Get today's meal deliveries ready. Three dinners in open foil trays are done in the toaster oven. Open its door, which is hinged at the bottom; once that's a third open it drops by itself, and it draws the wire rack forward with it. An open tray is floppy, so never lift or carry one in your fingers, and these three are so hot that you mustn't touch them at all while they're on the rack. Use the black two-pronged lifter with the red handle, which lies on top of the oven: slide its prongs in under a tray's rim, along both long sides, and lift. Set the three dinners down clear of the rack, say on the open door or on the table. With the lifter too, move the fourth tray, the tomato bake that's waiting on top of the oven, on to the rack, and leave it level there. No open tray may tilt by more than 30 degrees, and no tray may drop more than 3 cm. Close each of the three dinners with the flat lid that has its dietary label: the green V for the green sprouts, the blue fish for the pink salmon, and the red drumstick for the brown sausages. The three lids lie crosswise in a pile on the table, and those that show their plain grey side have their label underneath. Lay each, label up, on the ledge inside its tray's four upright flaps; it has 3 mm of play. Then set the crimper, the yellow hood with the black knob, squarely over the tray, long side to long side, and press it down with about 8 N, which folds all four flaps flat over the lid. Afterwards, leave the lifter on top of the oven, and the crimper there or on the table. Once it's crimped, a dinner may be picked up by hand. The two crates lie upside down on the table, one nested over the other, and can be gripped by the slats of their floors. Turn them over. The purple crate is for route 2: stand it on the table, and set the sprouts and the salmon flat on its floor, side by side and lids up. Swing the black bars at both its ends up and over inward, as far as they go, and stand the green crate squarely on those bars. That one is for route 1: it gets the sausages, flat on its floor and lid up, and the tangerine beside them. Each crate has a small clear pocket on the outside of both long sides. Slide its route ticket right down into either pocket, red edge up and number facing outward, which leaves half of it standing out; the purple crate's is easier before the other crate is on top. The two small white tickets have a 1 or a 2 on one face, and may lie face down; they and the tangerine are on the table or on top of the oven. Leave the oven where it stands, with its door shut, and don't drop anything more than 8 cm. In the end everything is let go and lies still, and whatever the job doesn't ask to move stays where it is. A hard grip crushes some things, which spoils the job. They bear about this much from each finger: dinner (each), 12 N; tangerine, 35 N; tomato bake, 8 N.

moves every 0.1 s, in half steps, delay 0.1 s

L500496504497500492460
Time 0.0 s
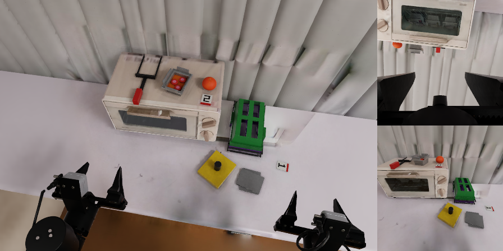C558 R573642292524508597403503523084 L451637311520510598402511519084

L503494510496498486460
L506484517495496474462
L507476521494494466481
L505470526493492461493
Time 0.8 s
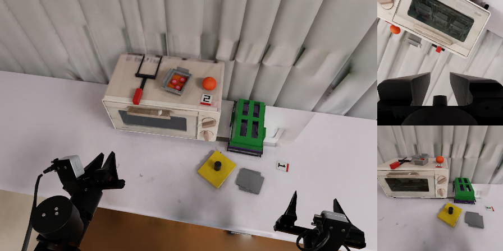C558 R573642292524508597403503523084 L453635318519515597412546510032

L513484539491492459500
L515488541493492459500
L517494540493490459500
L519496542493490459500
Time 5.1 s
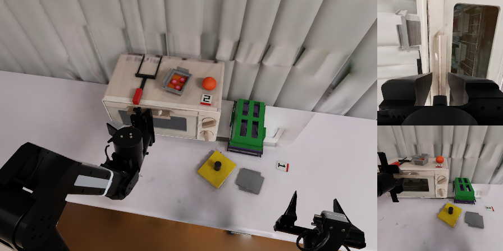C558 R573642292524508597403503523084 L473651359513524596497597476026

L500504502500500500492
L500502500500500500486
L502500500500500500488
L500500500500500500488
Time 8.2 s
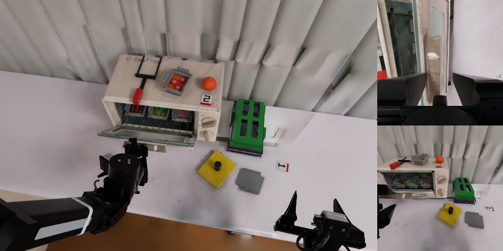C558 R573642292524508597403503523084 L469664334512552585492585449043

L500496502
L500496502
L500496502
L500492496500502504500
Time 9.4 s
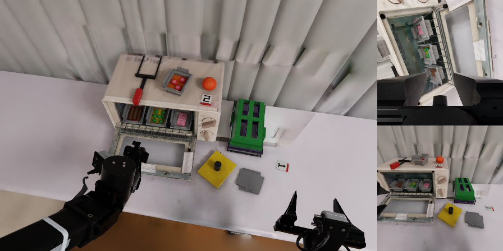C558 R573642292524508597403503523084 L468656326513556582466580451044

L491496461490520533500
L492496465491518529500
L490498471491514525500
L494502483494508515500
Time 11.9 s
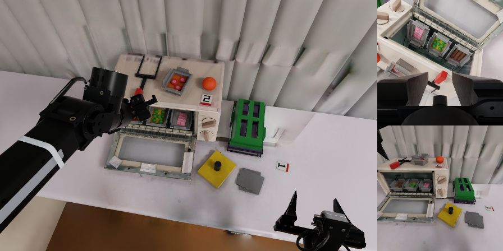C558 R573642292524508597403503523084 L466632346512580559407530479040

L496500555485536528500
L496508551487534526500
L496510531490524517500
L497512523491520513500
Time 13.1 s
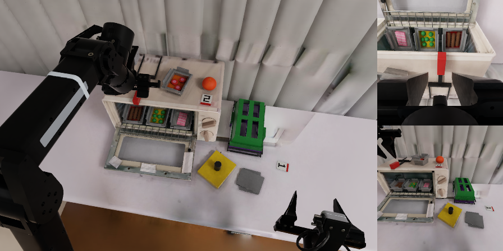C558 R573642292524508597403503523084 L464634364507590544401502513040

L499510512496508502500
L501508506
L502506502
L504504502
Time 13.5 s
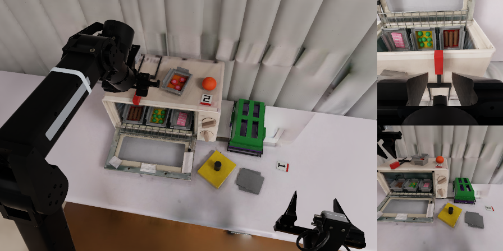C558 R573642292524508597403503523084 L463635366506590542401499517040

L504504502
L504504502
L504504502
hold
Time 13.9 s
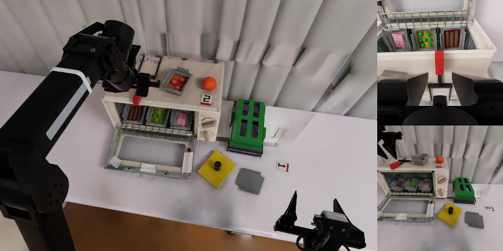C558 R573642292524508597403503523084 L463635366507591542402500517040

hold
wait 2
L500512504
L501522508500498500500
L501520508
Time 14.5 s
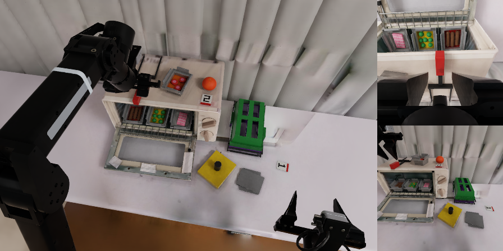C558 R573642292524508597403503523084 L463636366507591541402500517040

L501518508
L501516510
L501518510
L499514508
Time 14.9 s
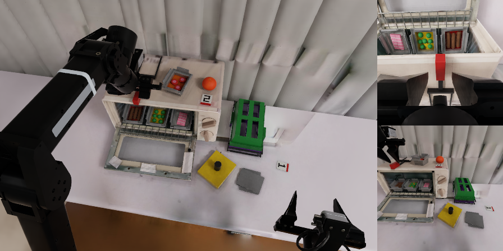C558 R573642292524508597403503523084 L464640368507591541401500517040

L499512508
L499514508
L499516508
L499512506
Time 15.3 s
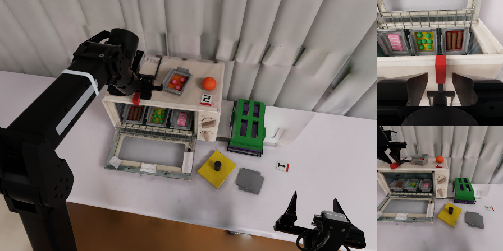C558 R573642292524508597403503523084 L464643369507591541401500517040

L498506504500498500492
L498502502500498500492
L496502502500498500484
L496500502500498500484
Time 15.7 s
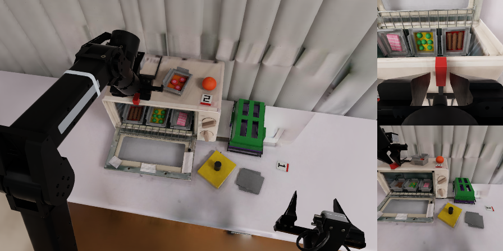C558 R573642292524508597403503523084 L464644369507591541401500517030

L498500500500498500484
L498500500500500500487
L500500500500500502489
L500500500500500502493
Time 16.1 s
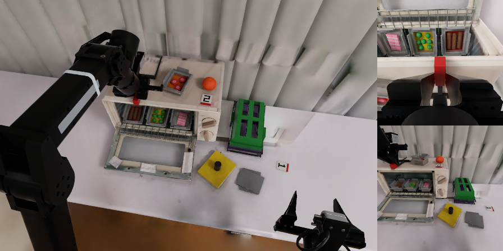C558 R573642292524508597403503523084 L464644370507591541401501516016

L500500500500500500493
L500500500500500500493
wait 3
L498484484
L496468470
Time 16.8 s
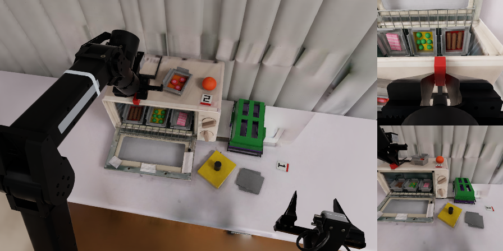C558 R573642292524508597403503523084 L464644369507591541401500516016

L494468446
L492478432
L490488431
L492490434
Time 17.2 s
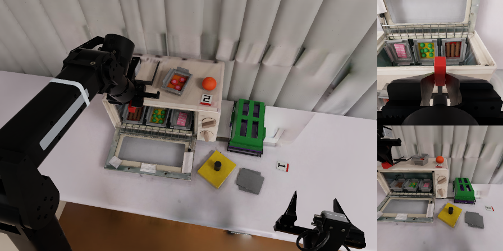C558 R573642292524508597403503523084 L463640358507591540401501516016

L490492433
L491494429
L493494457
L495494458
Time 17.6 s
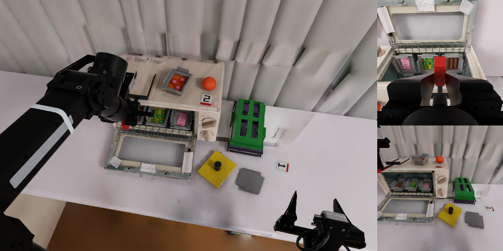C558 R573642292524508597403503523084 L461639345507591540401501516016

L491496443
L489494427
L495494454
L499500454
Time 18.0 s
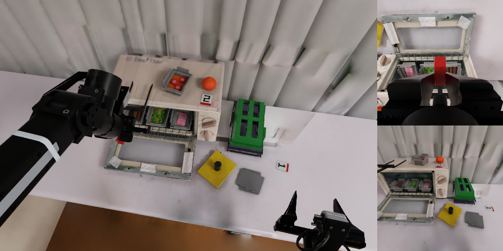C558 R573642292524508597403503523084 L459639334507591541401501516016

L499502440
L499500426
L499498454
L516510462
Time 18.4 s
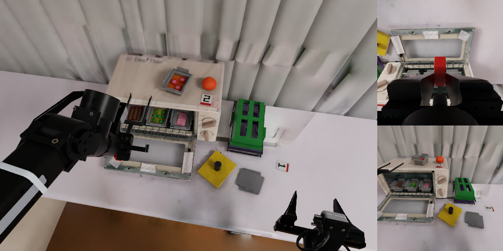C558 R573642292524508597403503523084 L459639322508591541401501517016

L533522456
L542526447500498500490
L551526468
L557530487502494498490
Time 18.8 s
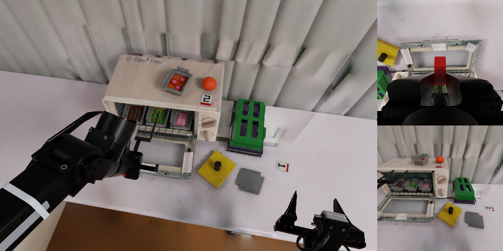C558 R573642292524508597403503523084 L466644313507592540402500518016

L562532497502492498490
L540518499502494498490
L537522504504494498490
L543536505502494500490
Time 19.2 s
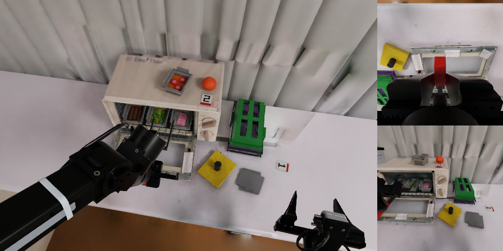C558 R573642292524508597403503523084 L476650311507592539401501516016

L555548504
L535528504
L525530507504494498490
L519540510504494500490
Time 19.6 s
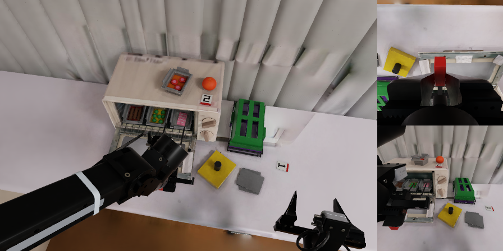C558 R573642292524508597403503523084 L485659311506592538401500515016

L521546506
L517534508502496500490
L513524509
L507520507
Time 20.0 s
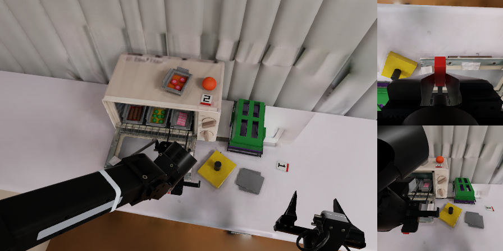C558 R573642292524508597403503523084 L488667311505593537401500513016

L503516508
L501514508
L501512506502496500490
L501512506
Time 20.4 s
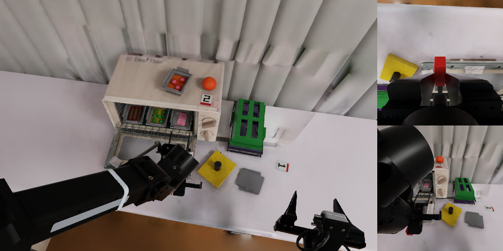C558 R573642292524508597403503523084 L489671312505593537401500513016

L501512506
L499512506
L498508504
L498502504
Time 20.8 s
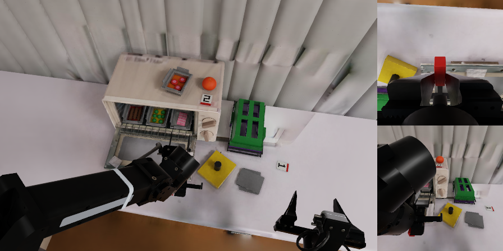C558 R573642292524508597403503523084 L489673312505593536401500512016

L498498504
L497496504
L497496504
L497496504
L498498502
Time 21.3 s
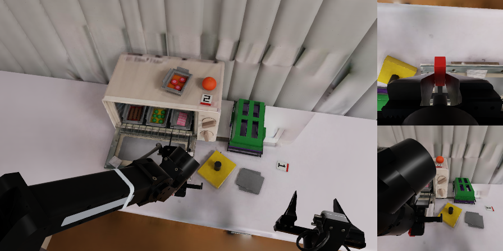C558 R573642292524508597403503523084 L489674312505593537401500512016

L498498502
hold
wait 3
L502502516500502500490
L504504530500506500490
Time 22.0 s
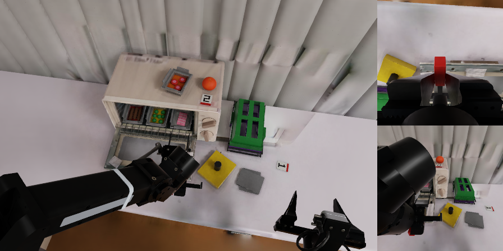C558 R573642292524508597403503523084 L489673313504593537401500511016

L507504545500506500490
L510504551
L511504555
L511504555
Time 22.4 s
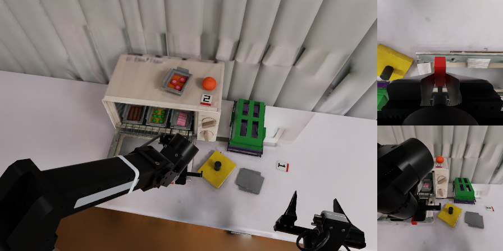C558 R573642292524508597403503523084 L489674323504592538401500512016

L511504555
L508504553
L508506547
L507504541496502500490
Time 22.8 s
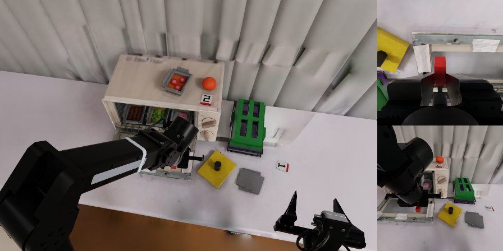C558 R573642292524508597403503523084 L491674333505592539401500512016

L505488522500502500490
L502470502504502500490
L499464472506502499490
L496468448
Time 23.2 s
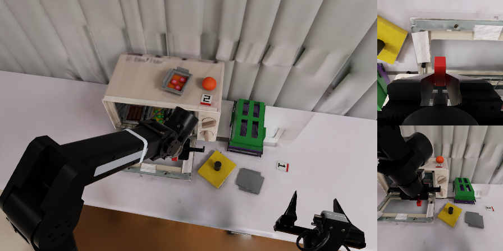C558 R573642292524508597403503523084 L491671337505591540401500512016

L494482432
L491494429
L493500438
L493500440
